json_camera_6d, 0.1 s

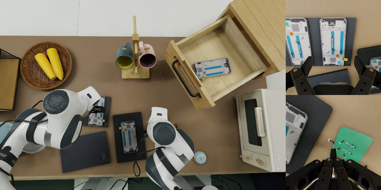R 50 162 807, -4 13 99, 79 -60 11, 2. L -248 73 764, -3 16 99, 100 7 2, 88. Camera 873, 3 -16 -99
{"right": {"position": [0.050, 0.162, 0.807], "rotation": [-0.610, -0.789, 0.081, 0.792, -0.600, 0.114], "gripper": 0.002}, "left": {"position": [-0.248, 0.073, 0.764], "rotation": [0.068, -0.985, 0.158, 0.997, 0.072, 0.020], "gripper": 0.088}}

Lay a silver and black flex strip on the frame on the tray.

{"right": {"position": [-0.004, 0.196, 0.791], "rotation": [-0.345, -0.928, 0.141, 0.938, -0.335, 0.092], "gripper": 0.000}, "left": {"position": [-0.248, 0.073, 0.764], "rotation": [0.068, -0.985, 0.158, 0.997, 0.072, 0.020], "gripper": 0.088}}
